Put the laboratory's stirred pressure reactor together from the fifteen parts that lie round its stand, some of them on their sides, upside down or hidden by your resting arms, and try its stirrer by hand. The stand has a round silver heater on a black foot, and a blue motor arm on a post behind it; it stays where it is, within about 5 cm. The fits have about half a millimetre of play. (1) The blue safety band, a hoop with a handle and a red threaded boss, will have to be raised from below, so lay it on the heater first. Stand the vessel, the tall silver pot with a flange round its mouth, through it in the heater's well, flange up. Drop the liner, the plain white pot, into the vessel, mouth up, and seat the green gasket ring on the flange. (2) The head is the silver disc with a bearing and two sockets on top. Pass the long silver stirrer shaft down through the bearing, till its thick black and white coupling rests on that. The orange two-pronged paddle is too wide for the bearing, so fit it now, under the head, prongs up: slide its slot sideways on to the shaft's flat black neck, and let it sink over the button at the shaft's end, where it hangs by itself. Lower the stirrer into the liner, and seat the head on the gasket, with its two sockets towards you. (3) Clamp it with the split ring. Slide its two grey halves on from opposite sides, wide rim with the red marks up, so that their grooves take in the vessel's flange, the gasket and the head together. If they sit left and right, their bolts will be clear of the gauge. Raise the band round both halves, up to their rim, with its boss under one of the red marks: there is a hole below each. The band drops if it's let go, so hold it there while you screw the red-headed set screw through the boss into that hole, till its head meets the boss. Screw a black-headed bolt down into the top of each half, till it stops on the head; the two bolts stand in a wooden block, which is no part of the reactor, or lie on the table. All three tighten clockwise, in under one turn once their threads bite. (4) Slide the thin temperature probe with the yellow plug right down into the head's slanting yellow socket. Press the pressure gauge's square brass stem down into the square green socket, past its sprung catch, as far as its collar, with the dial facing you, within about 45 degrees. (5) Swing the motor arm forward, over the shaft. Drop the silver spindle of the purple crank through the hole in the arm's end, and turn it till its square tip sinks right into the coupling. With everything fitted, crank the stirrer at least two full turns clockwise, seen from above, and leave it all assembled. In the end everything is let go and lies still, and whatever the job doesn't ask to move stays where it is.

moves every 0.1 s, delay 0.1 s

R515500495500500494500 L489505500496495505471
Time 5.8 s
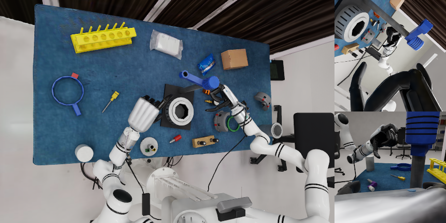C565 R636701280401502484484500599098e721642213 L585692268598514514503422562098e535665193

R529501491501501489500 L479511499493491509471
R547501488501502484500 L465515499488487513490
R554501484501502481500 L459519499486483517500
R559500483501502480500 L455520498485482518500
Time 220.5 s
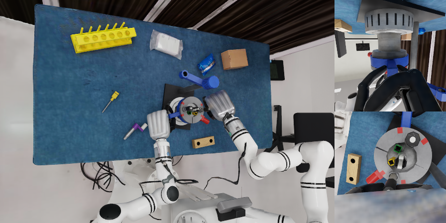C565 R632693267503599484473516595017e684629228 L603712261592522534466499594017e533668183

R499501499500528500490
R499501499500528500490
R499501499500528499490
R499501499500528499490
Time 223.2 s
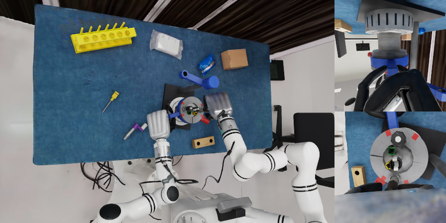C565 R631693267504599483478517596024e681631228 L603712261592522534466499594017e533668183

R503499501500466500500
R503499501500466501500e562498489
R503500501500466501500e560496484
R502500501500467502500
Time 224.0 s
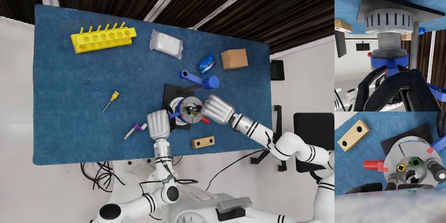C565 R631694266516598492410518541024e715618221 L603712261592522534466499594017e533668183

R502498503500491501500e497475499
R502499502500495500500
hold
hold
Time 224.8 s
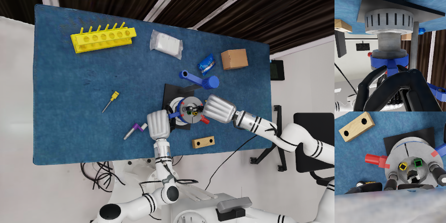C565 R632693267516598494407518532024e714610221 L603712261592522534466499594017e533668183

hold
R500500500500500500473
R500500500500500500473
R500500500500500500488
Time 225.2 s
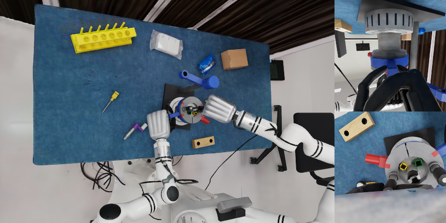C565 R632693267517598494407518532017e715611221 L603712261592522534466499594017e533668183

R500500500500500500488
R500500500500500500488
R501500500500505502490
R501500500500510504490
R501501500500519503490
R500501499500526501490
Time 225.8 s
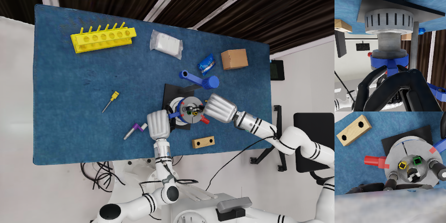C565 R632693267512599491413515546017e715621221 L603712261592522534466499594017e533668183

R499501498501528500490
R499501498501529499490
R499501499500529499490
R498501498500529499490
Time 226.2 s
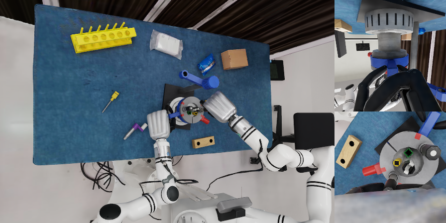C565 R632693267507599487440514579017e704635224 L603712261592522534466499594017e533668183

R498501498500530499490
R499501498500529499490
R498501498500529499490e445512500
R498501498500530499490e445509496
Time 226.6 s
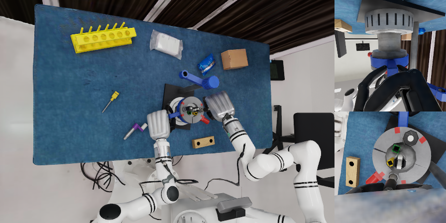C565 R632693267502599486479514597017e682639226 L603712261592522534466499594017e533668183

R498502498500531500490
R498502498499530500490
R498502499499530500490
R498501498500530500490
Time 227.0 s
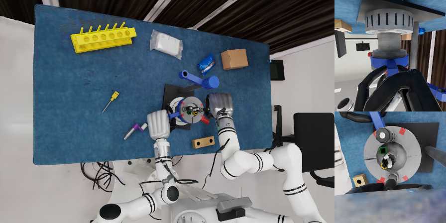C565 R632694267495599486523514596017e662638222 L603712261592522534466499594017e533668183

R498501498500524500490
R498501498499519500490
R498501499499510500490e480488491
R498501499
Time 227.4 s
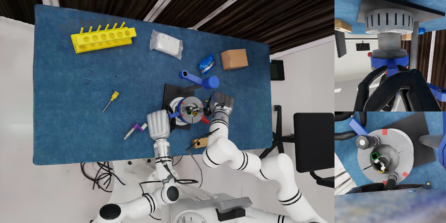C565 R632694267492599488548514586017e649635217 L603712261592522534466499594017e533668183

R498501499
R498501499
R499501499
hold
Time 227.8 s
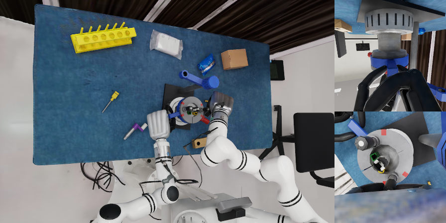C565 R632694267492599488548514586017e648633217 L603712261592522534466499594017e533668183

hold
hold
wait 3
R499501499500500500518
R499501499500500500518
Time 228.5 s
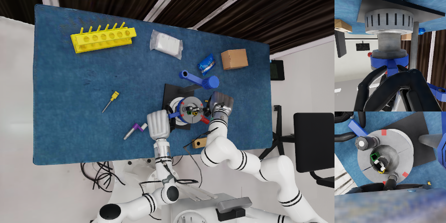C565 R632694267492599488548514586017e648633217 L603712261592522534466499594017e533668183

R499501499500500500513
R502498502
R502498501
hold
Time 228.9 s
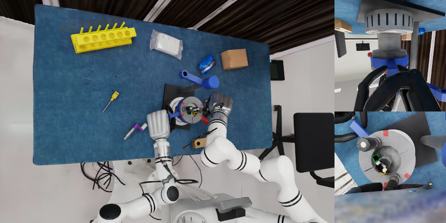C565 R631694267492599488548515587023e649634217 L603712261592522534466499594017e533668183

R501500501500493500500
R501500501500486500500
R502500501500476499500
R501499501500469499500
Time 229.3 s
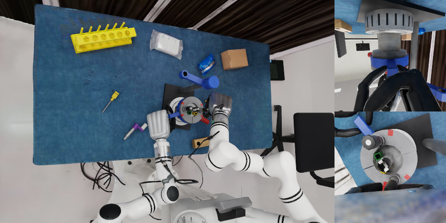C565 R631694267495599486530515594023e658636221 L603712261592522534466499594017e533668183

R502499500500467500500
R502499501500467500500e554499513
R502499501500466500500e557497509
R503499501500466500500
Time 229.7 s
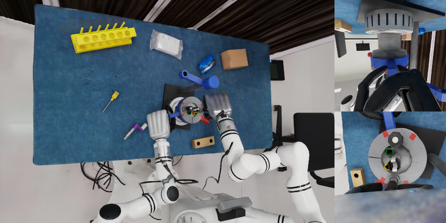C565 R631694267503599485481516597023e679637226 L603712261592522534466499594017e533668183

R502500501500466500500
R502500501499466500500
R502499501499467500500
R503499501500468501500e554489483
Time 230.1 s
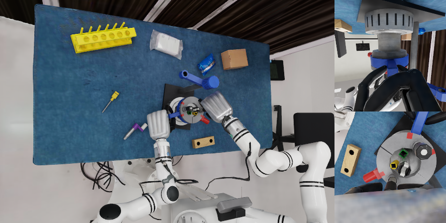C565 R631694267512599488437517576024e701634225 L603712261592522534466499594017e533668183

R503499501500468501500e547483483
R502499501499469501500
R502498503499475501500
R503498504499482501500
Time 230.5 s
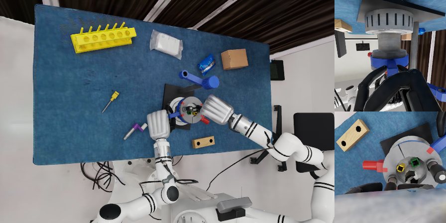C565 R631694266517598493410518539024e715624221 L603712261592522534466499594017e533668183

R502498503499489501500
R502497503500494501500
R502499502500496500500
Re501502499
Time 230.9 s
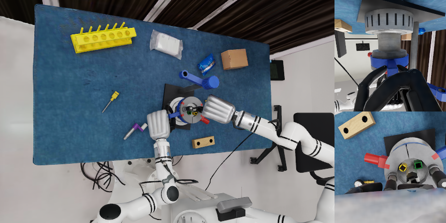C565 R631694267517598496405517527024e716613221 L603712261592522534466499594017e533668183

Re503505499
hold
hold
hold
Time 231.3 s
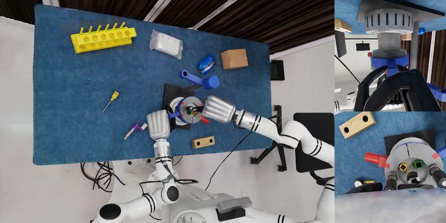C565 R632694267517598495405517527024e716614220 L603712261592522534466499594017e533668183

R501501500500499500473
R501500500500499500473
R500500499499501500487
R500501499500500500487
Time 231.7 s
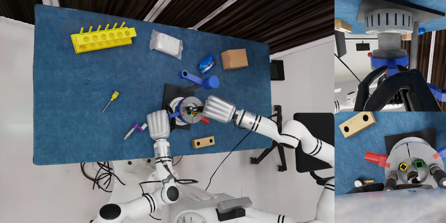C565 R632694267516599495405517528018e716614220 L603712261592522534466499594017e533668183

R500500499501498500487
R501500499499500502490
R501500500498501503490
R501501500499505503490
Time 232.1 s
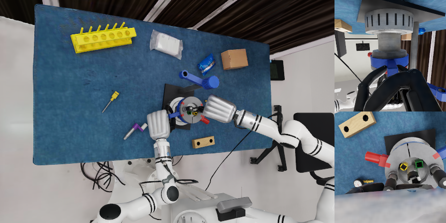C565 R632694267515599495405516526018e717616220 L603712261592522534466499594017e533668183

R501501499499510502490
R500500499503511499490
R500501499502515499490
R500501499501517500490
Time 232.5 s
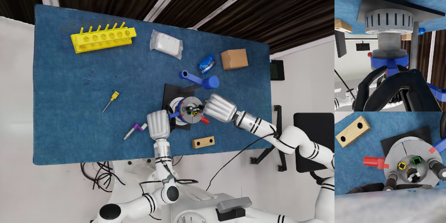C565 R632694267511599491412514545018e717623220 L603712261592522534466499594017e533668183

R499501499501517500490
R499501499501517499490
R499501498500517499490
R499502498500516499490
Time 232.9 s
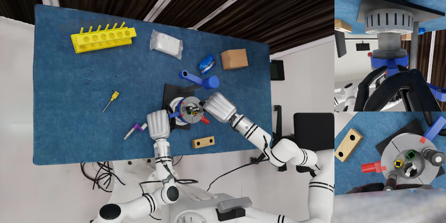C565 R632694267508599489428513568018e711635221 L603712261592522534466499594017e533668183

R499502498500516498490
R499502498500517498490
R499502497500517499490
R499502498500516499490
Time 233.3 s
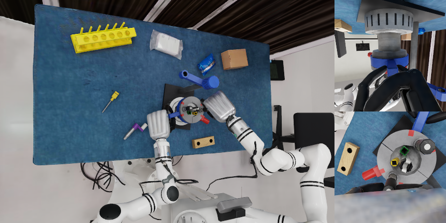C565 R632694267504599488448513585018e699640224 L603712261591522534466499594017e533668183

R499502498499516498490
R499502498499517498490
R499502497499517499490e466509500
R499502497499516499490e467508498
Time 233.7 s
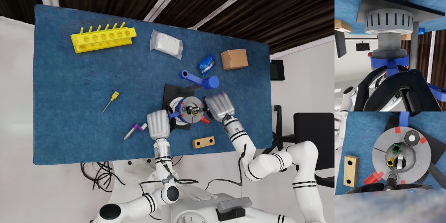C565 R632694267502599487472513595018e686642225 L603712261592522534466499594017e533668183

R498502498499517499490
R498502498499517499490
R499502498498517499490
R499502498498517499490
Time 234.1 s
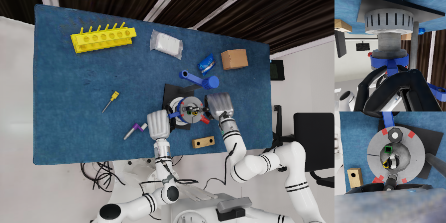C565 R632694267497599487498513599018e673643224 L603712261592522534466499594017e533668183

R499502498499517499490
R499503497499517499490e471487496
R499503498498517499490e472485496
R499502498497516498490
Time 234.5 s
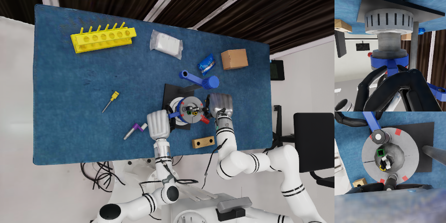C565 R632694267494599489525512596018e661639222 L603712261592522534466499594017e533668183

R499503498498517499490
R499503497498516500490
R498503498498514500490
R500500500500500500490
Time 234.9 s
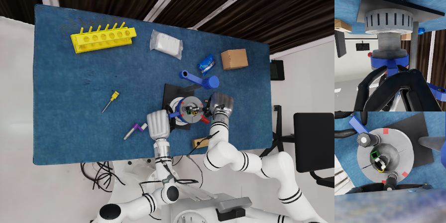C565 R632694267492599491548512587017e651636218 L603712261591522534465499594017e533668183

R500500500500500500490
hold
hold
hold
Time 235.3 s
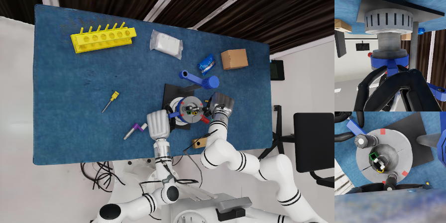C565 R632694267491599492549512586017e649635217 L603712261591522534465499594017e533668183

hold
R500501500499499500540 L501500499500500500521
R500501500499500500540 L501500499500500500521
R500501499499500500531 L500500500500500500515
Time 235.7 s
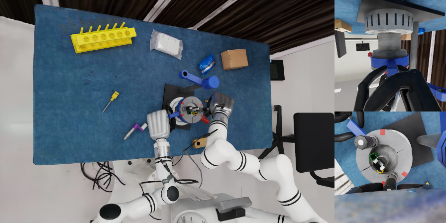C565 R632694268491599491548512587042e649635217 L604712260592522533466500594025e533668183

R501501498499500500512 L497499502500499500505
R500501498499500500506 L497499502
L498500501
hold
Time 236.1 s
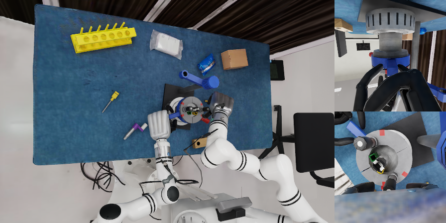C565 R632694267491599491548512587050e649635217 L604712260592522533466500594027e533668183

hold
R500493500 L493500499
R501486501 L486500498
R503480503501499501500 L479502498499499501500
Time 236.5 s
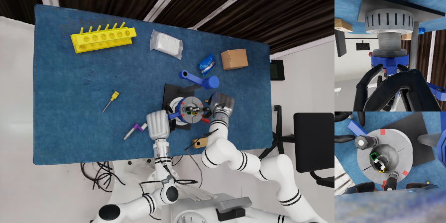C565 R633692267492599490548513587050e651634218 L601712260592522534465500594027e531667183

R505479504501498502500 L475503499498499503500
R514487507500493505500 L467509505494494508500
R520494509500489508500 L461513511491489512500
R531501512500484511500e577508520 L459514516489486514500
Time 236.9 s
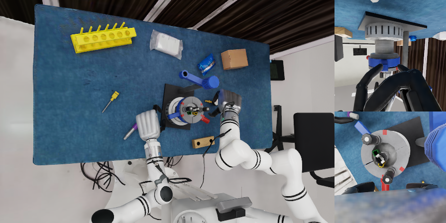C565 R636686270486598489538516591051e665634223 L587715262585535539458503591027e529664184

R535503514501480514500e592510511 L459515519488484515500
R542511515502480516500 L459516520487483516500
R542517514503482518500 L459517520487483516500
R542526510502485519500 L461517519488484515500
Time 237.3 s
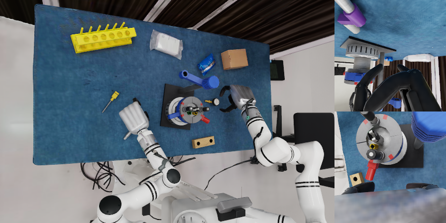C565 R651690276468593484506519598051e699641221 L568722269563561547437506577027e535663194

R540530509503487520500 L463517518488485515500e527492534
R538531508503490519500 L468514516489487513500e526490532
R535529507502491518500 L471511515491489512500
R531525507502492516500 L478510512493491510500
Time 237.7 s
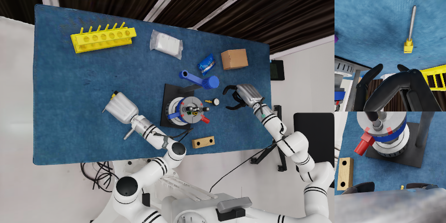C565 R664702279449583478482515597051e727649203 L553728276540579546422503562027e544661205

R530523508502494514500e522492473 L485509509494493507500
R524518507501495511500e515483490 L493506506496496504500
R517513505500497510500 L497503503498498502500
R512507505501499505500
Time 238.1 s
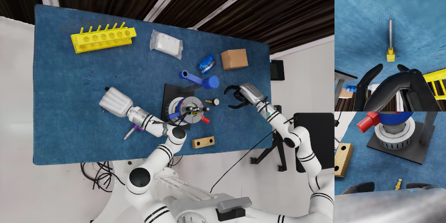C565 R673710281439574473469510595051e735647194 L548730278530585544417500556027e551660210

R513506505501501504500 Le500494505
R511508503501498505500 Le500493506
R510516501499502510500
R509522500501503512500
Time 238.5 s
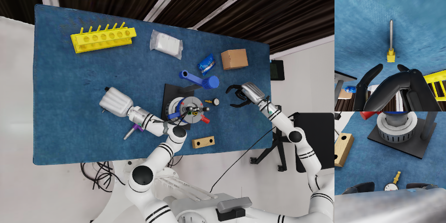C565 R678714283436572474467505594051e732652192 L548731278530585543417500556027e551659212

R509530498502505510500
R507532497502507511500
R505529497503506509500
R504524497502506508500
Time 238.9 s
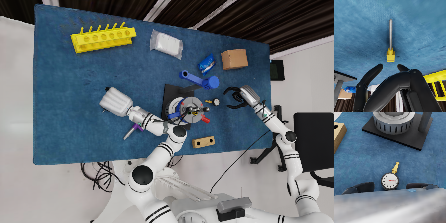C565 R682726283428566481472497596051e723666187 L548731278530585543417500556028e551658212

R501514498501504505500
R500509498500502503500 Le500494504
R500504499 Le500494504
hold
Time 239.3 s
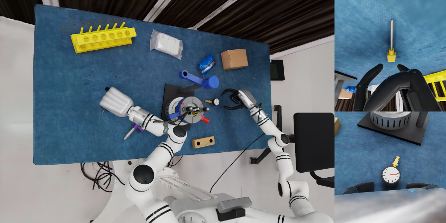C565 R683730282424563485476494597051e718671186 L548731278530585543418500557028e551658212

hold
hold
hold
hold
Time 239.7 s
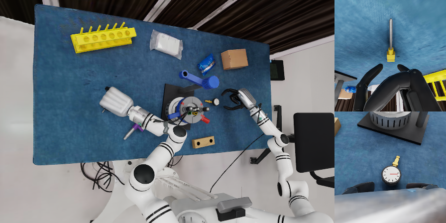C565 R683730282424563485476494597051e718671186 L548731278530585543418500557028e551657213

hold
hold
R494505499 L502507503
R489509499 L504512506500502500500
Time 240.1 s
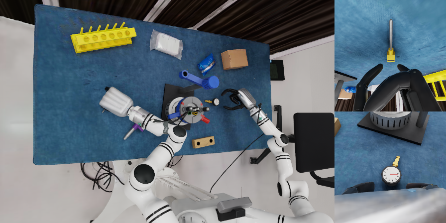C565 R682731282424563485476494597051e717671186 L548731279530585544417500556028e552657213

R487509498 L507514506
R493505499 L505508504
R494504499 L504506503
R495506499 L503506503
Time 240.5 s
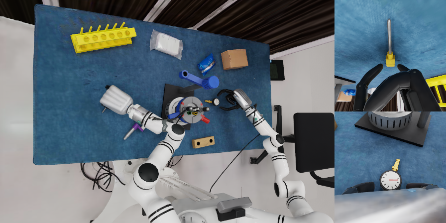C565 R679733282424563485476494597051e715673186 L549735281531585543418500558028e555659213

R494506499 L504507503500501500500
R495505499 L504506503
R495504499e502498501 L504505503501502500500e505496504
R496504499e503498501 L504505502e505496505
